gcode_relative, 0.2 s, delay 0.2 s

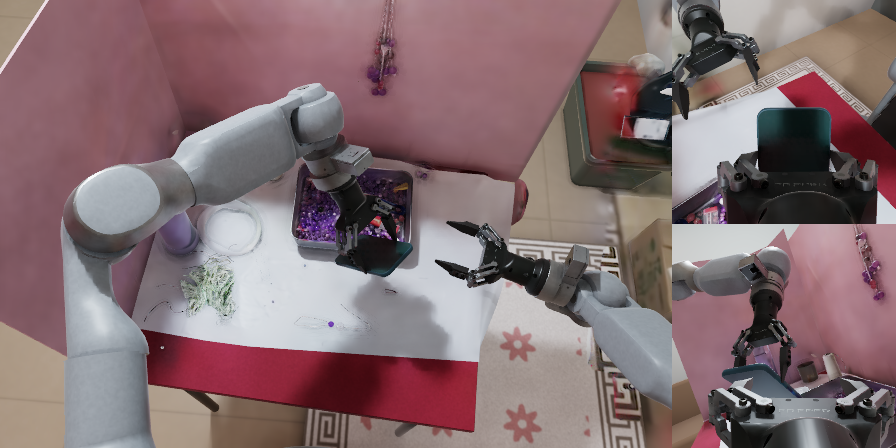R 495 -177 183, 29 96 3, 91 -27 -33, 102. L 459 -69 171, -44 -48 -76, -80 60 8, 85. Camera 60 2 1151, 42 1 -91, 8 -100 2

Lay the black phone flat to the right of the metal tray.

T1 G91 G1 X0.0 Y0.0 Z0.0 A0.0 B0.0 C0.0 S101.8
T2 G91 G1 X12.7 Y-10.9 Z10.2 A-4.7 B4.7 C4.1 S70.3
